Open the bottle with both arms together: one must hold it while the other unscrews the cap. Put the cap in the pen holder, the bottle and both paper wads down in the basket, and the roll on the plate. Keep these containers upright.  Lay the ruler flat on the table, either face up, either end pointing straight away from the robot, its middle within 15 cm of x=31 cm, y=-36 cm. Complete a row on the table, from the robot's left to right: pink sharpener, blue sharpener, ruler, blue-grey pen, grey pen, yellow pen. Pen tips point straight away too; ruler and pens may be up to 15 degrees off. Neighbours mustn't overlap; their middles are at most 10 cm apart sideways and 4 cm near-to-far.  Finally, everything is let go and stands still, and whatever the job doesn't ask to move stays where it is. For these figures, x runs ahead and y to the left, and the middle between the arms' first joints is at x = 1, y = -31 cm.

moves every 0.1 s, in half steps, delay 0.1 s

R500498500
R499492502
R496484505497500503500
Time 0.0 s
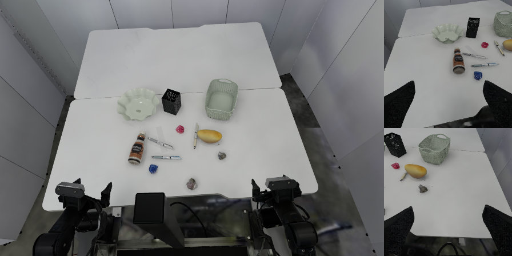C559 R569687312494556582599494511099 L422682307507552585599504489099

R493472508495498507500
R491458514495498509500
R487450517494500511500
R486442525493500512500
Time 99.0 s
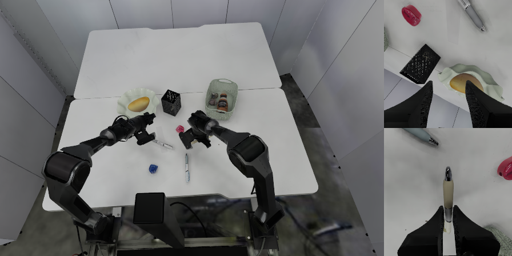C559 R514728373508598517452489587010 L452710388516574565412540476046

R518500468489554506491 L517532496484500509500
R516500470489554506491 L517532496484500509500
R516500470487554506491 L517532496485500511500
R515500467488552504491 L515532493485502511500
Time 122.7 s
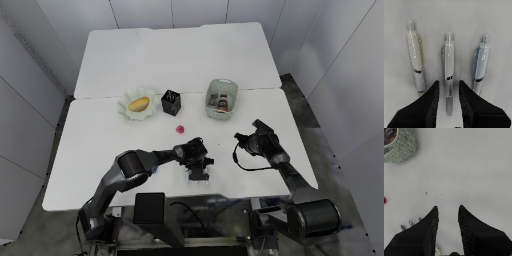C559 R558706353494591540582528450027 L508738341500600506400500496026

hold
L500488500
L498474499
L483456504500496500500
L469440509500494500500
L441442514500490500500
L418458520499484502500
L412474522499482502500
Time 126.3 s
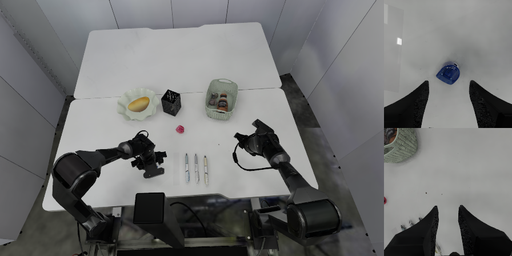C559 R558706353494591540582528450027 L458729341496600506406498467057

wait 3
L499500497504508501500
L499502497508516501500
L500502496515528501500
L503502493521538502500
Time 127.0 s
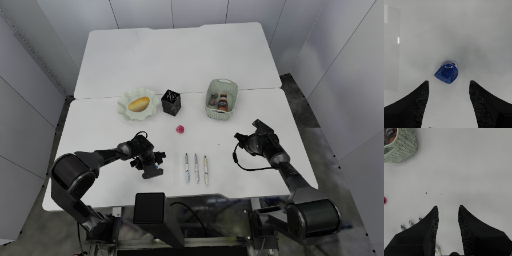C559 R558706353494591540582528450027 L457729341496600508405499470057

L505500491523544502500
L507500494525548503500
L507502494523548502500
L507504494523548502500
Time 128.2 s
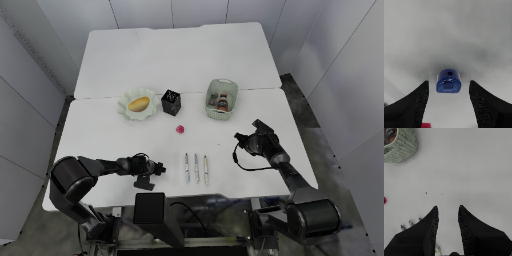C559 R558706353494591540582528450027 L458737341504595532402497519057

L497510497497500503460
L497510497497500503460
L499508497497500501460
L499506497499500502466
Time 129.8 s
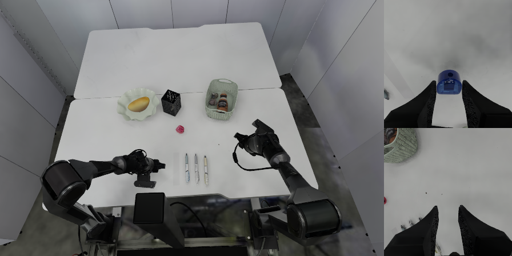C559 R558706353494591540582528450027 L458731340502595530400501506036

L503486503
L501492503
L502496501
hold
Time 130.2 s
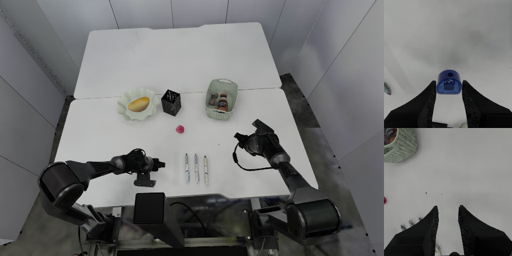C559 R558706353494591540582528450027 L458729340503595531400501506036

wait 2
L513502499502504501490
L526504499502508501490
L543512499501516503490
L548522499500518504490
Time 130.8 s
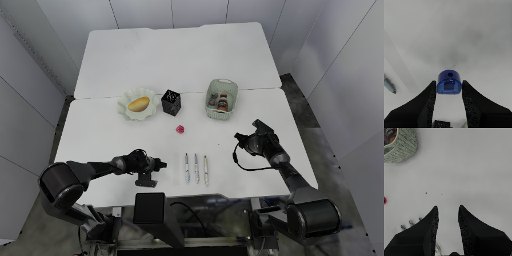C559 R558706353494591540582528450027 L461729340505595531400502508036

L546526498500520506490
L530520499500514504490
L522522498501512503490
L520526499501510503490
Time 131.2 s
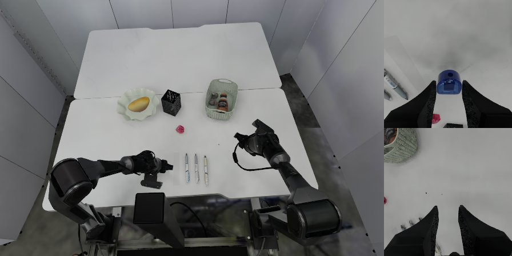C559 R558706353494591540582528450027 L467731340505595531401499517036

L520528499501510503490
L521526502502510501490
L519524501502510501490
L515518499502508501490
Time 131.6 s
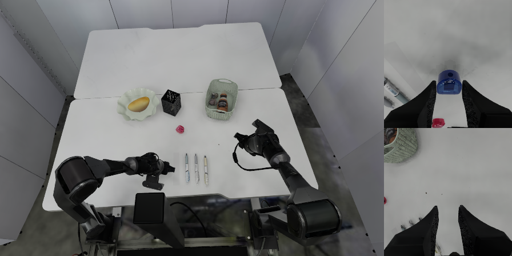C559 R558706353494591540582528450027 L469734340504595531402497521036

L513520501500506500490
L511522500
L508524501500506500490
L506518500501504498514
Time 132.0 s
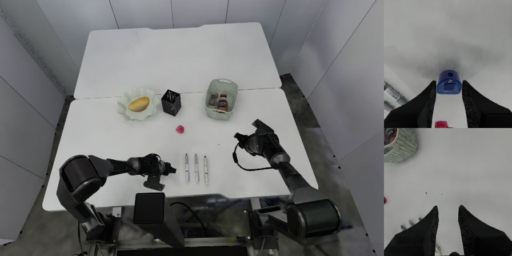C559 R558706353494591540582528450027 L470736340504595531403497523036

L506514500500504500513
L503512497500502500511
L501512496
L501512496
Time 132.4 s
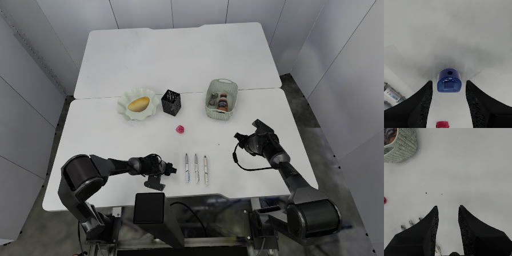C559 R558706353494591540582528450027 L470736340505595532403497524047

L501512496
L501510496
L501508496
L500506496
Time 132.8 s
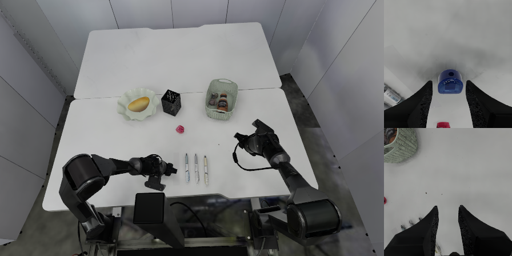C559 R558706353494591540582528450027 L471737340505595532403497524047

L499504497
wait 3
L499488497
L499476497499496497500
L503458503500488496500
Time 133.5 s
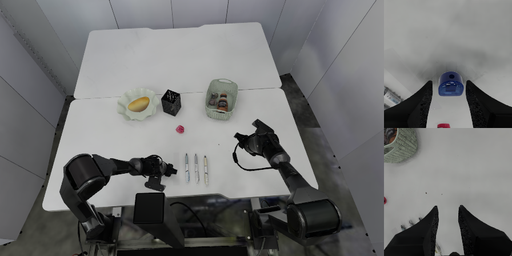C559 R558706353494591540582528450027 L471738340505595531403497524047

L507440509498480493500
L516442532498468493500
L525450548497462490500
L530462563497456490511
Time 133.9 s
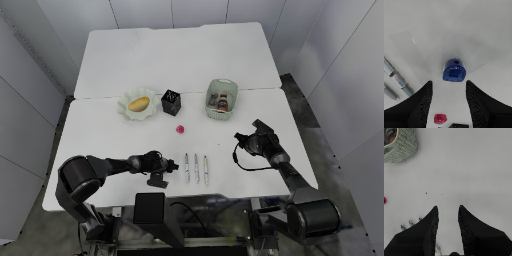C559 R558706353494591540582528450027 L474730343506595532401502513047

L527476570494452489511
L522486571491450490506
L520488572491450490500
L520488570492452488500
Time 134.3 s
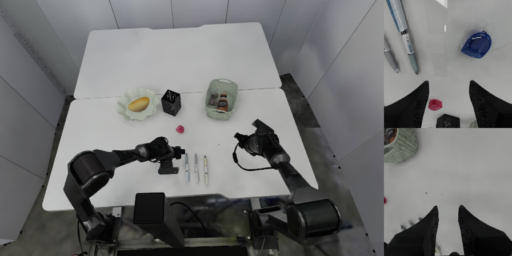C559 R558706353494591540582528450027 L479727354504595531401507491057

L519490569490452488500
L517490568490452486500
L517492568489450485500
L513492567489452485500
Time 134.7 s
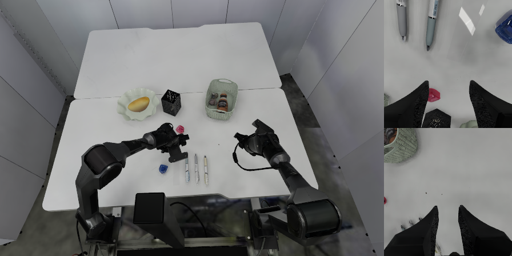C559 R558706353494591540582528450027 L484727366503596529406513467057

L511492566489452485500
L509494566487452484500
L508496563487452484500
L506496558486456482500
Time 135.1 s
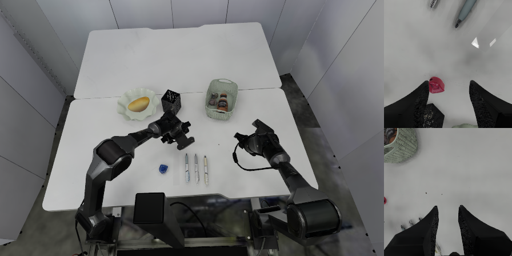C559 R558706353494591540582528450027 L487727379504597525421518442057

L502496550487462484500
L501494541489468485500
L501494532490472488500
L498494527491476490500
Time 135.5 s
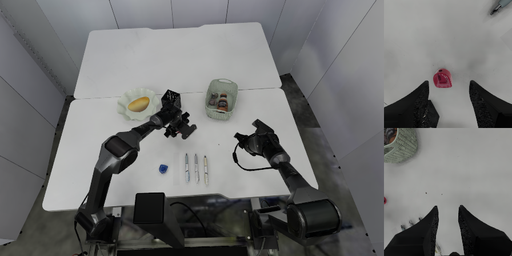C559 R558706353494591540582528450027 L488728387507597521434520427057

L498492521493480491500
L497492518493482491500
L497492518495484492500
L499492519495484492500
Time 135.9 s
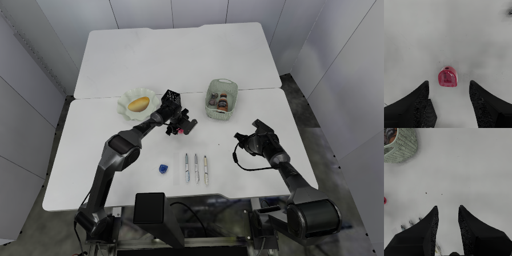C559 R558706353494591540582528450027 L488728389508598520440521422057

L497492518495484492500
L497492514494488493500
L497490507496492494500
L497490503495494496500
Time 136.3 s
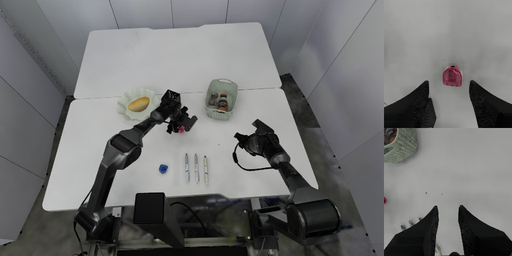C559 R558706353494591540582528450027 L488729392510598519446521419057

L497488501497496497500
L497488501
L497488501
L497490501
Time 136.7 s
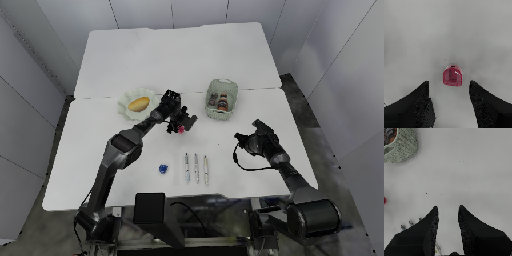C559 R558706353494591540582528450027 L488729392510598518447521418057

L497492501
L497494501
L500494500
L502496501
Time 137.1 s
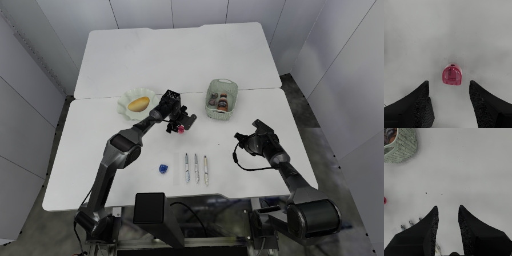C559 R558706353494591540582528450027 L488728392511598517448520417057

L502496501
L500496500
hold
hold
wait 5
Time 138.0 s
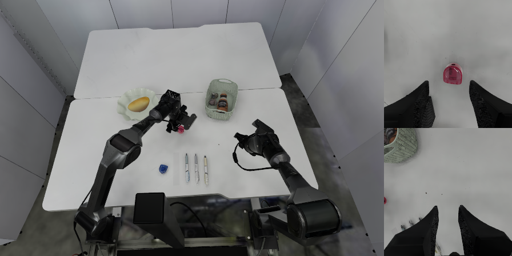C559 R558706353494591540582528450027 L488728392511598517448520417057

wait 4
L502512501497502501500
L502524501496504505500
L504540501495506509500
L503560499492508510500
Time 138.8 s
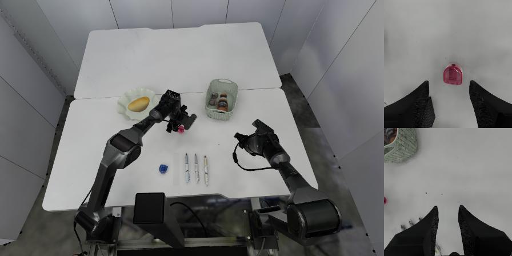C559 R558706353494591540582528450027 L488729393510598517448520417057

L501558498494508511500
L501546498497506507500
L500526500498506506500
L504514501500506504500
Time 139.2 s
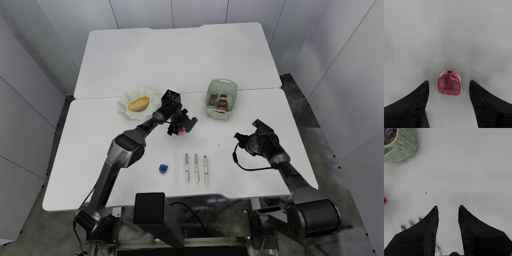C559 R558706353494591540582528450027 L488736392508599513447515417057

L502512501501504503500
L500512500
L502512501500504504460
L500512500500504504460
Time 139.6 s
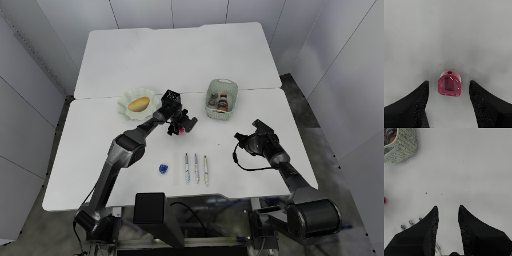C559 R558706353494591540582528450027 L488736392508599513446515417044

L501510498500504504460
L503508499499504502468
L503508499499502502468
L501508498499502502468
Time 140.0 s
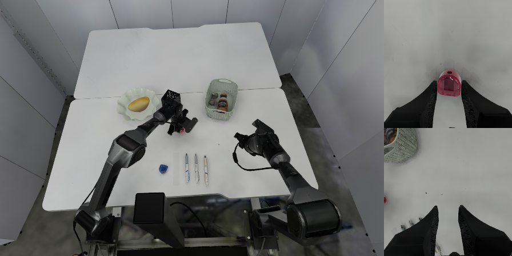C559 R558706353494591540582528450027 L488736393507599514445516418033

L500488496501500498490
L500470496503500497490
L500452496506500496490
L501438498508500495490
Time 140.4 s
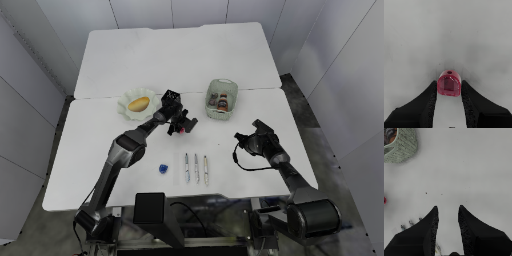C559 R558706353494591540582528450027 L488736392507599514445515418033

L503442503508500495490
L502456505507500494490
L503472503
L500476504
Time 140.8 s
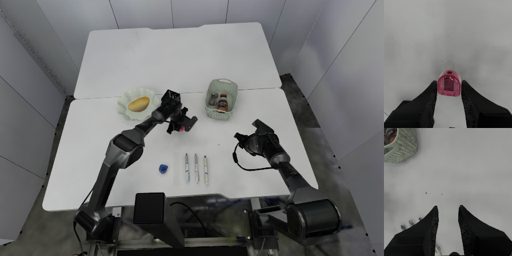C559 R558706353494591540582528450027 L488731392508598516444517419033

L500476504
L501476503
L501480503
L499488502
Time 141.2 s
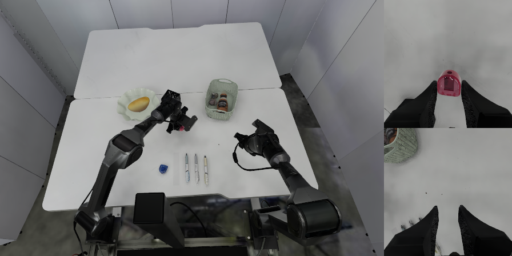C559 R558706353494591540582528450027 L488729392509598517444519419033

L499496502
hold
hold
L495500496
L491498490
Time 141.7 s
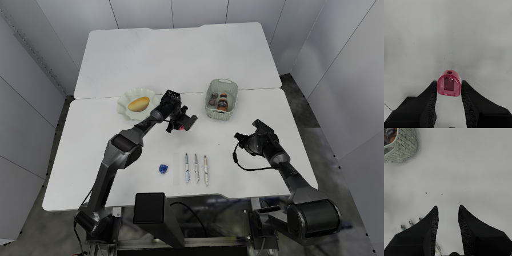C559 R558706353494591540582528450027 L488728392509598517444519419033

L481496478
L475492471500500500490
L469492463
L464492459
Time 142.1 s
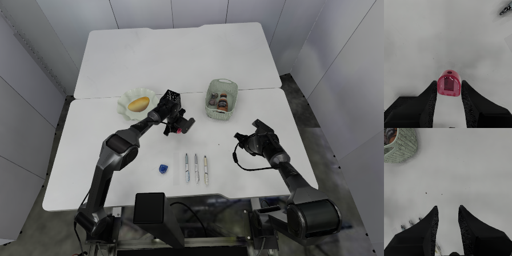C559 R558706353494591540582528450027 L484728386508599515444517419033

L460496453502500501490
L458496448
L455500444502500501490
L451502443
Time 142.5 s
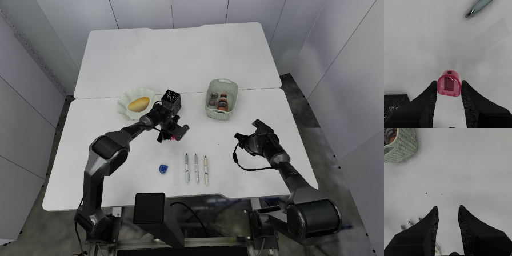C559 R558706353494591540582528450027 L478727376507599513443515419033

L450504440502500501490
L451506438
L464504459
L466506461502500501490
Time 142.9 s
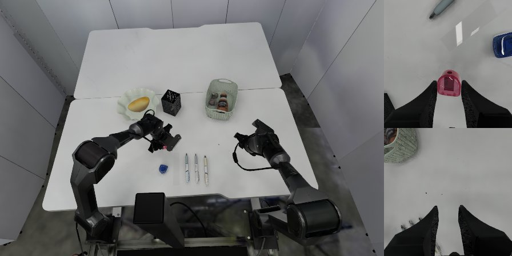C559 R558706353494591540582528450027 L469727363507599512443514419033

L460508453
L464508459
L462510453502500501490
L459512450
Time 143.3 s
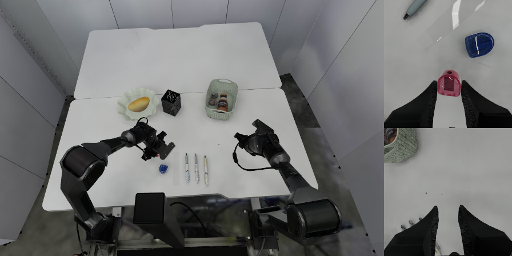C559 R558706353494591540582528450027 L464728356506599512443513419033

L462512453500502500490
L462514453
L466516455
L469516458
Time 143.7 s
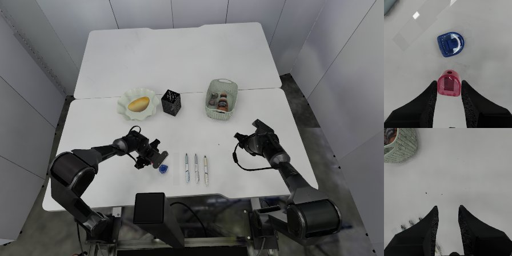C559 R558706353494591540582528450027 L457729347506599511443512419033

L478512473
L486516482
L488520487
L489522489
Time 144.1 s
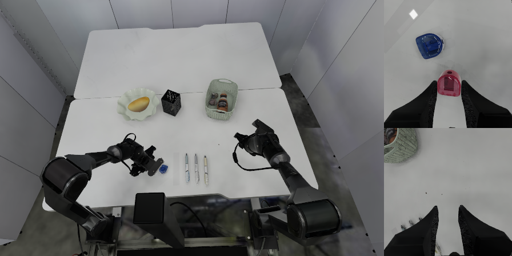C559 R558706353494591540582528450027 L454732341506599511442513419033

L490518492
L491516495
L494512498
L497514501
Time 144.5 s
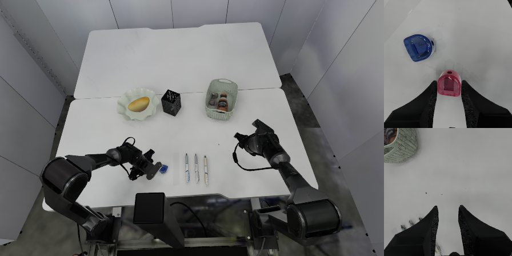C559 R558706353494591540582528450027 L452735338506599511442513419033

L499516504500500500490
L499520504
L497520501
L496516500499500502514
